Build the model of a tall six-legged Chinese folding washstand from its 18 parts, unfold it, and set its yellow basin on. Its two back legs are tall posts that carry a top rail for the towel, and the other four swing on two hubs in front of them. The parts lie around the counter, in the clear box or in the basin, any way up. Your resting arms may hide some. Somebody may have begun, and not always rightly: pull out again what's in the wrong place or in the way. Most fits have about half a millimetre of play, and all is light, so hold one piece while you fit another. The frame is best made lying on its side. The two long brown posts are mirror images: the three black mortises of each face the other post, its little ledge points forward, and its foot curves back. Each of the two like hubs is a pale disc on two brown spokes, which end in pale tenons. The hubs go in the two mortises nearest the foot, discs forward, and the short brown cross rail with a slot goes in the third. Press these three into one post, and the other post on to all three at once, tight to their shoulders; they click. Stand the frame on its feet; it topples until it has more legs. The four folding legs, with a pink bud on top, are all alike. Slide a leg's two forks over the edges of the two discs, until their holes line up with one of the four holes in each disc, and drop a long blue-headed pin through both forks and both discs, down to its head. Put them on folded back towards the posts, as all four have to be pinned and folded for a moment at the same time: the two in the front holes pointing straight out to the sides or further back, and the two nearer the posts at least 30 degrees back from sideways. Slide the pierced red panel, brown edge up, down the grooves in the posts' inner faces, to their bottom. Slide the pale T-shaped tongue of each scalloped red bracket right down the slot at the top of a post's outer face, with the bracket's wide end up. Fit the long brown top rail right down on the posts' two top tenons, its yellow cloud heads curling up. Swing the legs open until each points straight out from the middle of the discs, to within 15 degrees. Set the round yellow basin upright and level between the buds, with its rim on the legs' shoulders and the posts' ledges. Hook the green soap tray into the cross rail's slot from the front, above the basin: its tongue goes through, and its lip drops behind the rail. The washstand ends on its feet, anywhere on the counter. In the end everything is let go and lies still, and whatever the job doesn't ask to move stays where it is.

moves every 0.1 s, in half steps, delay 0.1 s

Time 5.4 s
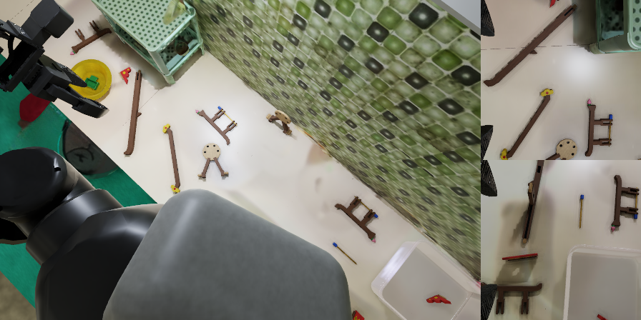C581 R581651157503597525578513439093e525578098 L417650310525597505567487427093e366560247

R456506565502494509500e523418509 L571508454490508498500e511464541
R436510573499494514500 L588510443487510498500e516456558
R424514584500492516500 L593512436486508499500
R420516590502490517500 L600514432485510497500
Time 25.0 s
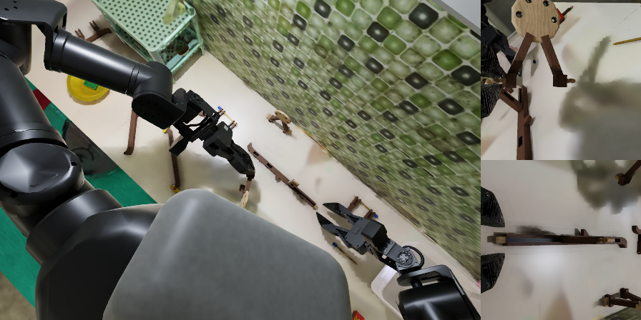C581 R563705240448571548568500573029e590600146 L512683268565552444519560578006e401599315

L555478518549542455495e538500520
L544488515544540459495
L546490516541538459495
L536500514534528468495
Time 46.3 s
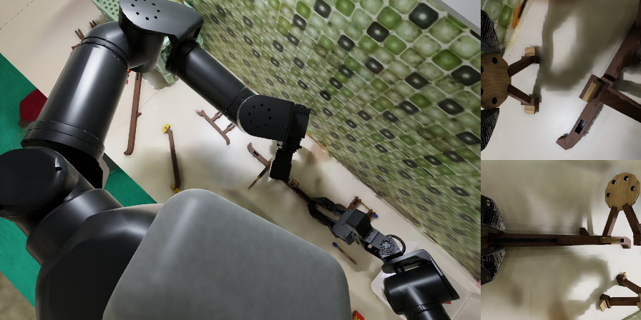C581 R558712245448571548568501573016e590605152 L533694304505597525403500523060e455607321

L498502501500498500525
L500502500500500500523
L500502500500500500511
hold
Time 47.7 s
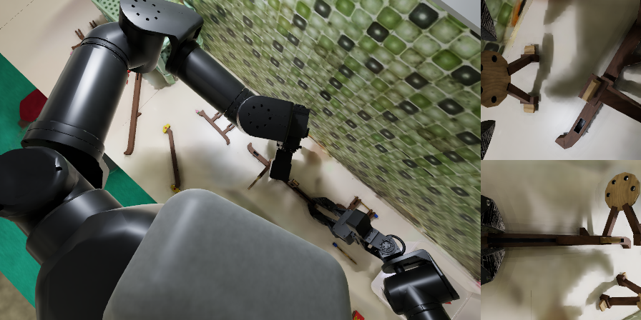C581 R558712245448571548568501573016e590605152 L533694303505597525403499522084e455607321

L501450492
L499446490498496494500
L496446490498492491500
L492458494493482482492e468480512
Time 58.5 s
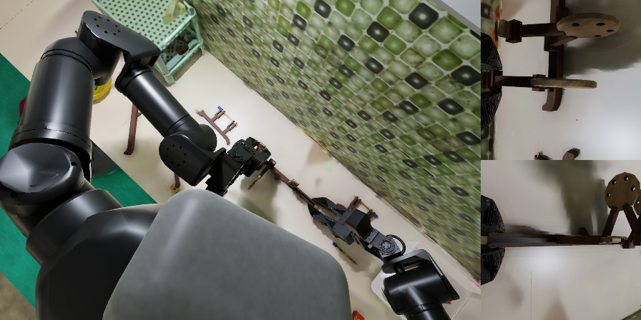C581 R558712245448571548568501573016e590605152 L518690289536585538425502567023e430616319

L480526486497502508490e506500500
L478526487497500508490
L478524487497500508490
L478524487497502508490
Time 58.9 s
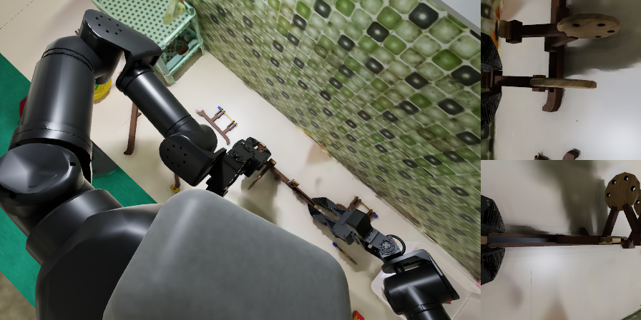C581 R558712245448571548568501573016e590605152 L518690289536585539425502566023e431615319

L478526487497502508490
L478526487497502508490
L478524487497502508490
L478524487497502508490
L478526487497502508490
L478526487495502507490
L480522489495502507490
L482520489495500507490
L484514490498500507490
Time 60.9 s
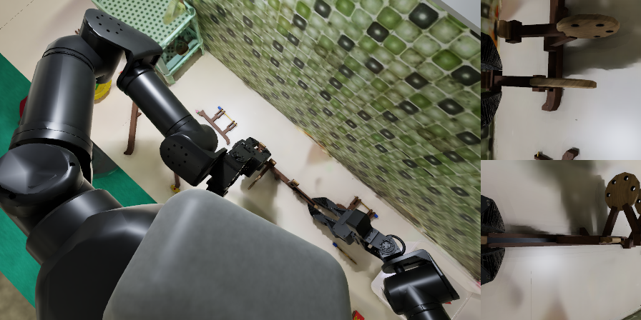C581 R558712245448571548568501573016e590605152 L518689289536585539425502566023e431615319

L485502492505502490490
L482502489506502489490
L480506489505500493490
L482506489503500495490
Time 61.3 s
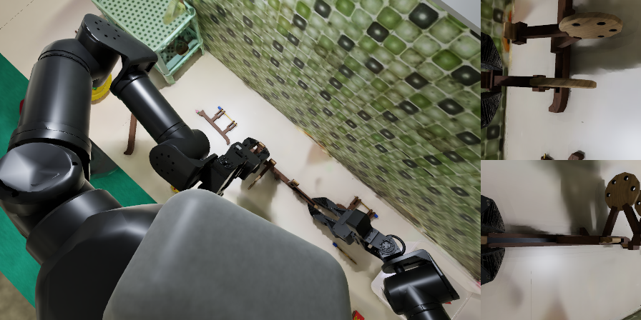C581 R558712245448571548568501573016e590605152 L517688288544579543426504567023e428617318

L489504494
L490506495
L496502498
L496502498
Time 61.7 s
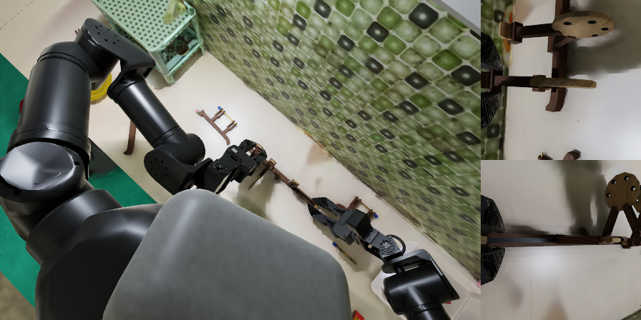C581 R558712245448571548568501573016e590605152 L516688287545578544426505567023e426618317

L496502498
L496502498
L496502498
L497504497
L499502498
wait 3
L500502500
L500504500
L500508500
L500510500
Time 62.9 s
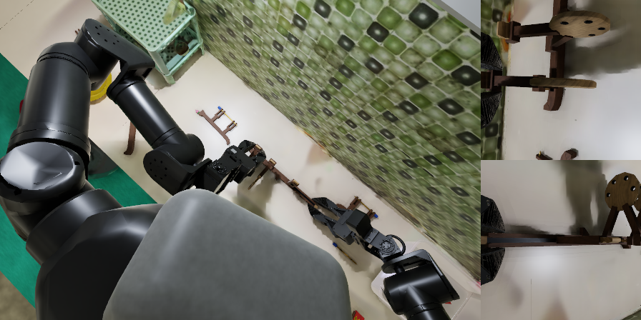C581 R558712245448571548568501573016e590605152 L515688287545578544426505567023e426618317

L500512500
L500512500
L500512500
L502514499
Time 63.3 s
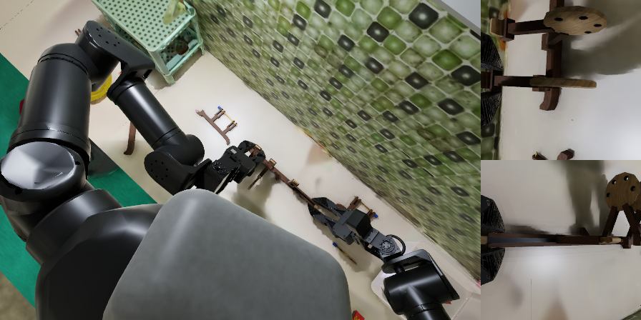C581 R558712245448571548568501573016e590605152 L515690287545578544426505567023e426619317

L502514499
L500512500
L500510500
L500510500
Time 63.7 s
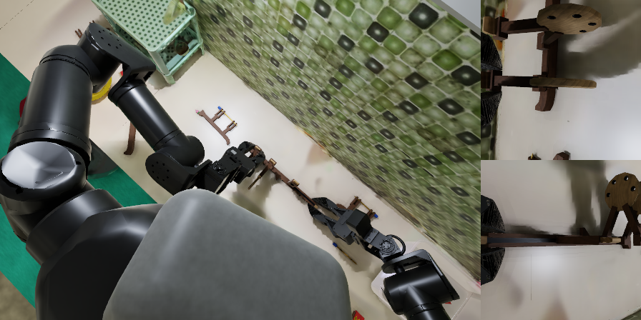C581 R558712245448571548568501573016e590605152 L515692287545578544426505567023e426619316

L500506500
L500504500
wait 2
L500502500500500500520
L500502500500500500520
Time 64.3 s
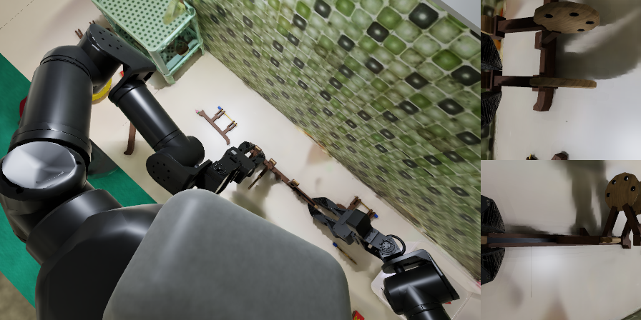C581 R558712245448571548568501573016e590605152 L515693287545578544426505567023e426620316

L500502500500500500518
L502500499500500500508
hold
hold
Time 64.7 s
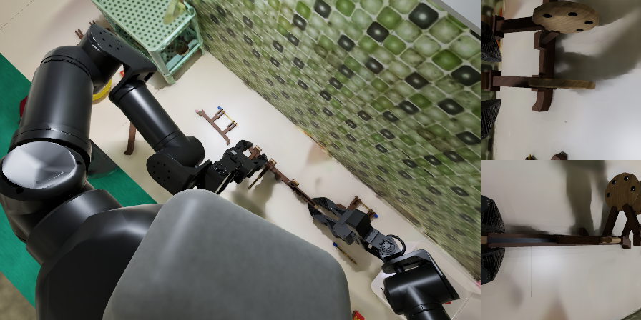C581 R558712245448571548568501573016e590605152 L515693287545578544426505567042e426620316

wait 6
L500496500
L499494498
L495484494
L489476491
L479466494495498497500
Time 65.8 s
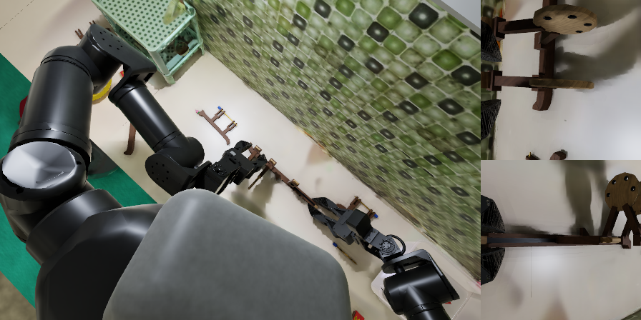C581 R558712245448571548568501573016e590605152 L514692286545578544426505567042e425619316

L469462498492496497500
L451470523482486492500
L440480547470476486500
L422492584461464486500
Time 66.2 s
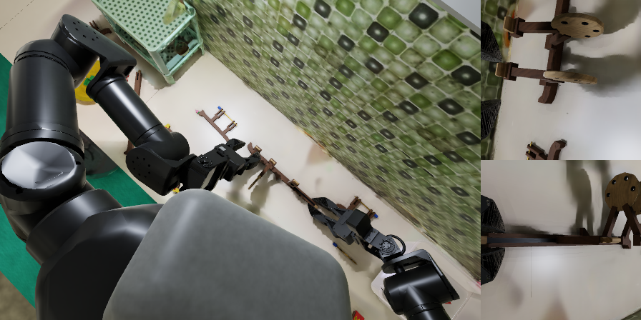C581 R558712245448571548568501573016e590605152 L507686288546580538422516561042e414612316

L417496603456458483500
L419494615457454484500
L419494612457452487500
L425496591461446489496
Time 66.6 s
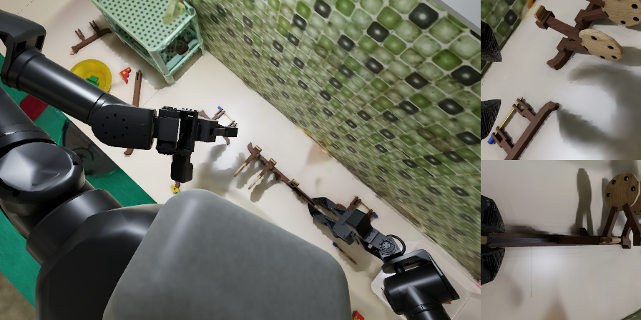C581 R558712245448571548568501573016e590605152 L491687304546586521413541526042e388592307

L425498578465440493500
L427506541465436496495
L428508530468432496500
L430512510466430498500
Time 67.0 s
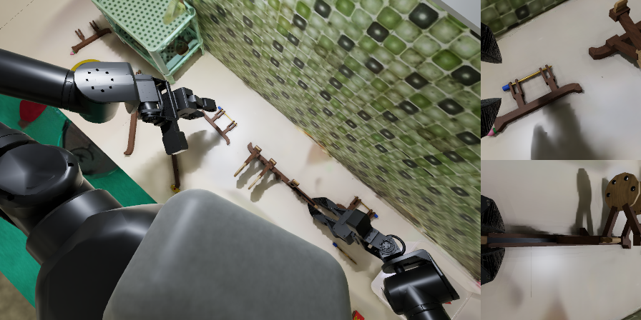C581 R558712245448571548568501573016e590605152 L476689316542589516415545474038e378582298

L430514508467428499500
L433512505469428498500
L431512506472428498500e471508454
L431512509473428499500e472516453
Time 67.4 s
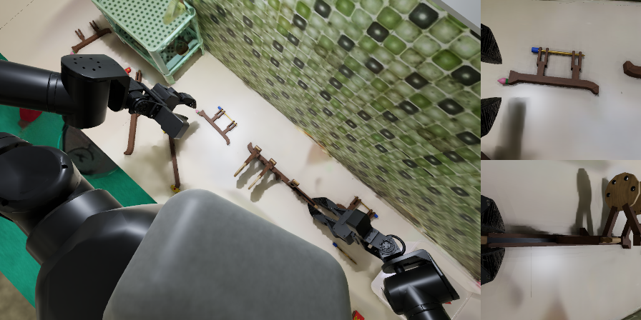C581 R558712245448571548568501573016e590605152 L461692317534593514443533425037e373580291

L436512508475426498500
L435510514477424498495
L432512513479424500495
L434510515480424501500
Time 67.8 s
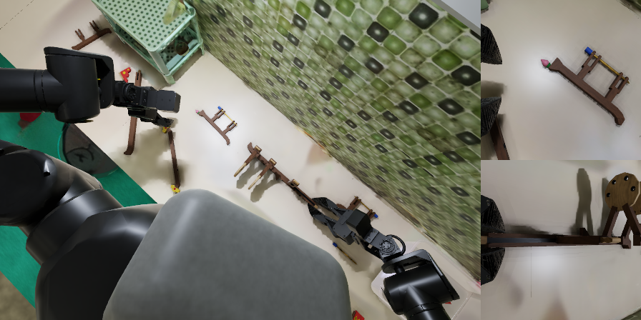C581 R558712245448571548568501573016e590605152 L446695317527596512491515401035e369585282

L435510514480424501500
L441508514482424500500
L441506511481424503500
L444504509483422504500
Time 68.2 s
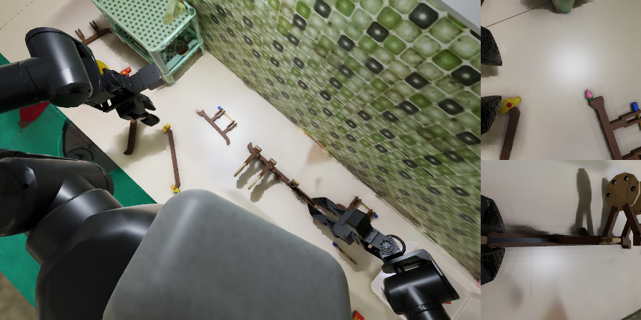C581 R558712245448571548568501573016e590605152 L432698317518598509545500411033e367595274

L447502509484422506500
L447504506485422507500
L443506504487422509500e494488487
L441510498488426510500e486470483
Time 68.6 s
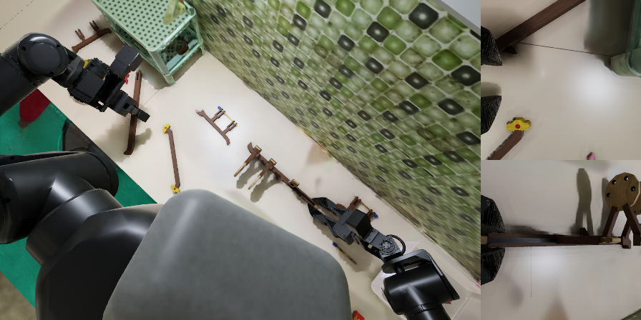C581 R558712245448571548568501573016e590605152 L421698318509599505585495448033e368605268

L435510492488432513500
L452506494492448509500
L465506493495464507500
L485504495497482503500
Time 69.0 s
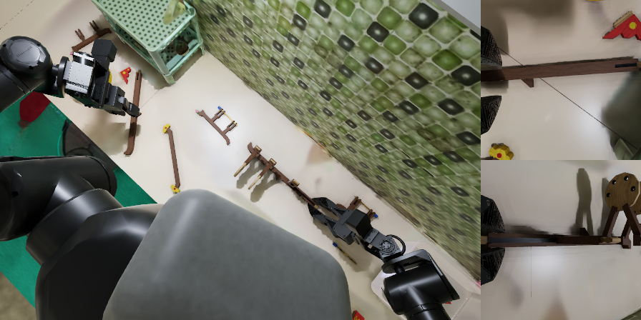C581 R558712245448571548568501573016e590605152 L411699318501600501599499489033e366602265

L493502495498494501500
hold
hold
hold
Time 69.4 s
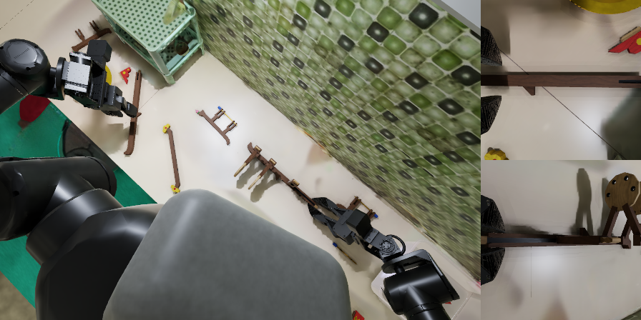C581 R558712245448571548568501573016e590605152 L410700317500600500600500494033e366602264

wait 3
L502512499
L502524499
L501538502
L501546504
L501544502
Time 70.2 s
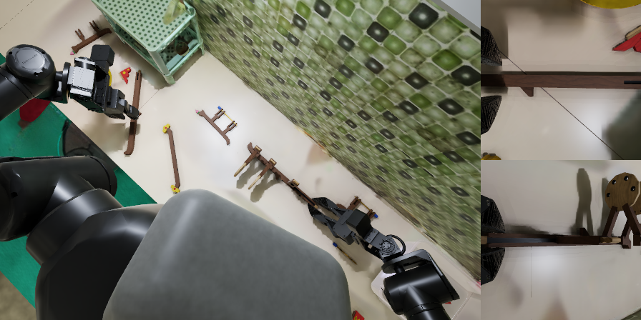C581 R558712245448571548568501573016e590605152 L410705317500600500600500495033e367603264

L501538502
L501526502
L503518503
L501508504
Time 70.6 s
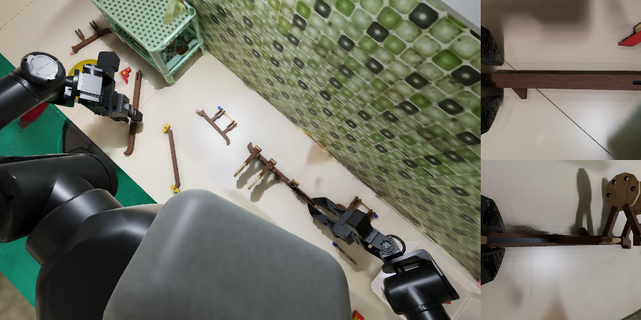C581 R558712245448571548568501573016e590605152 L410712316500600499600500495033e368606265

L501502504
L501500504
L501500504
L501500504
L501500504
hold
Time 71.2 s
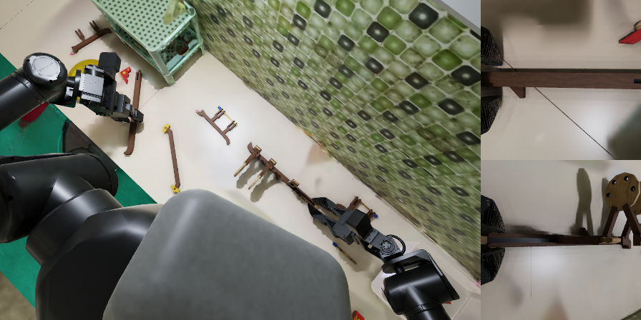C581 R558712245448571548568501573016e590605152 L410712317500600499600500495033e368606266

hold
hold
L498500501500500500467
L498500501500500500467
L500500500500500500477
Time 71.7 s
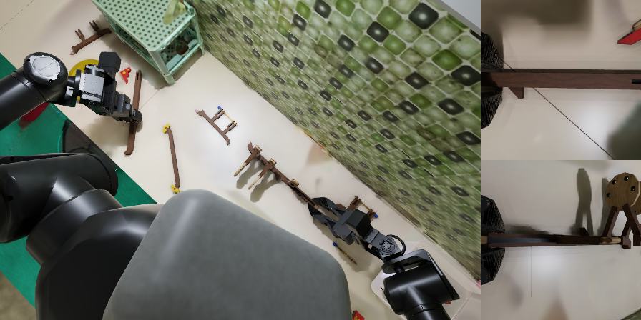C581 R558712245448571548568501573016e590605152 L410712317500600500600500494020e368606266

L502500499500500500485
L500500497500500500485
L499500498500500500485
L500500500
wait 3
L502488499
L502476499
L500452494503504497490
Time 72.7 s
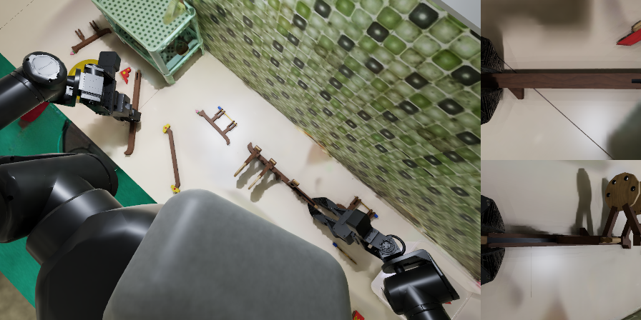C581 R558712245448571548568501573016e590605152 L410711317500600499600500495016e367606265

L501432489505506496490
L503408479509512492490
L506390474514518488490
L507378465517522486490
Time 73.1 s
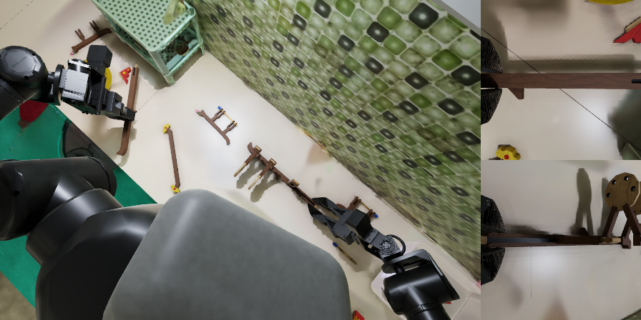C581 R558712245448571548568501573016e590605152 L411697313504600503599496487016e365601257

L506370461522524486490
L520380462522532489490
L535394467518538493490e499456450
L567418474512550495490e490444513
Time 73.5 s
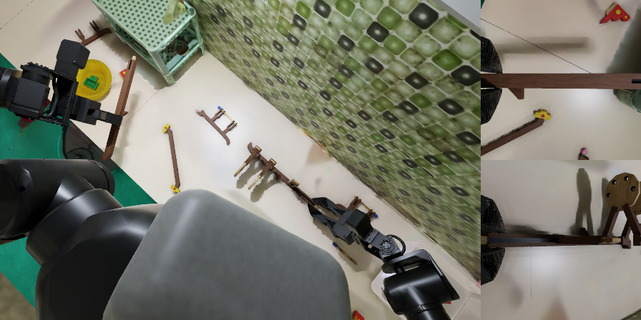C581 R558712245448571548568501573016e590605152 L416673305517598513593489466016e364596242

L581438475508560503490
L606458479504570505490
L622468482504576505490
L628474482503580503490e529456686
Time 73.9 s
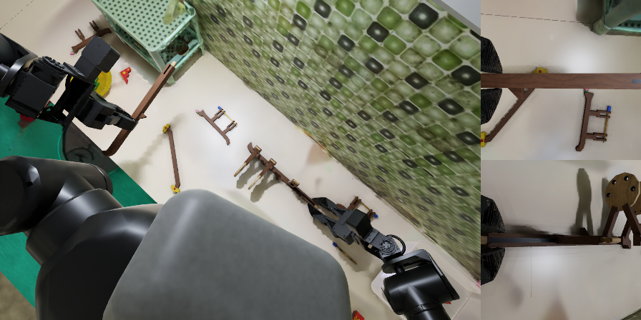C581 R558712245448571548568501573016e590605152 L434661300522597509571491430016e364587257

L629474481503580500490e558462693
L628474482503578497490
L631474480502578496490
L629474484505576493490
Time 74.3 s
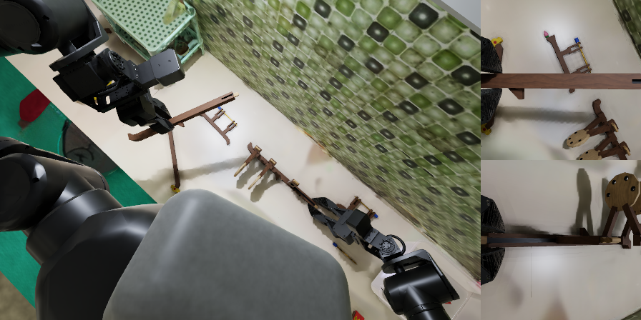C581 R558712245448571548568501573016e590605152 L460656296524597497523491403016e376581293

L629472487506576489490
L620478486502564490490
L614486489498554494490
L600514488487532503490
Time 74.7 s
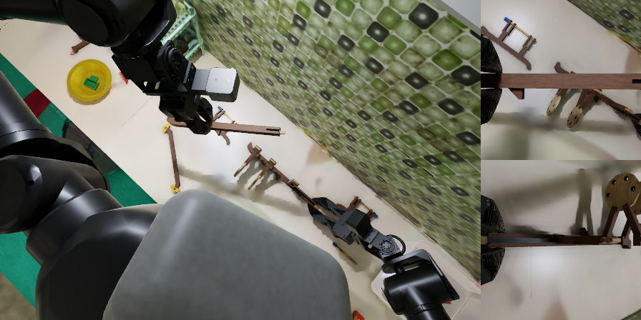C581 R558712245448571548568501573016e590605152 L485653294526596486474493404016e401580317

L588534485479514513490
L580560476483506520490
L579572469490506522490e647496524
L579572451506520519490e663480508
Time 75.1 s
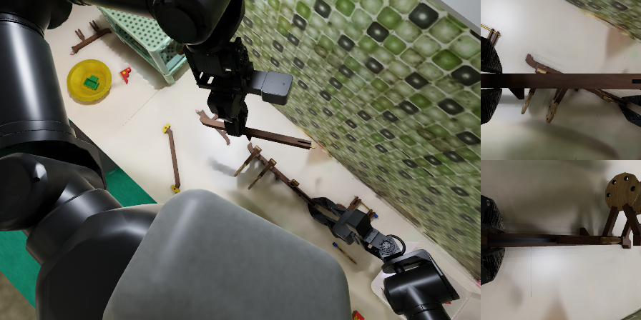C581 R558712245448571548568501573016e590605152 L504660290516595474465481408016e428582326

L580566449525532513490
L580560434529544509490
L580558434531546508490
L561554445525538508490e648472433
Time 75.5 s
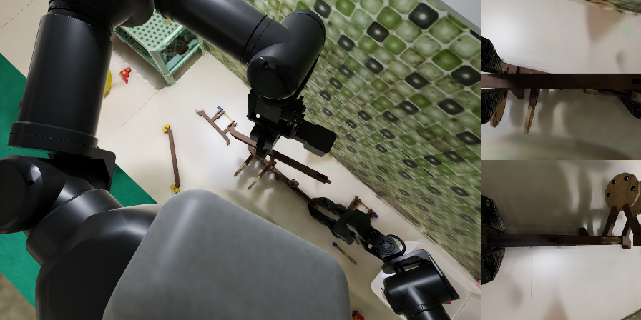C581 R558712245448571548568501573016e590605152 L521673280504599487446491417016e462579323

L544552456519528507490e613472435
L521538490515516505490
L509528495505508503490
L500514500
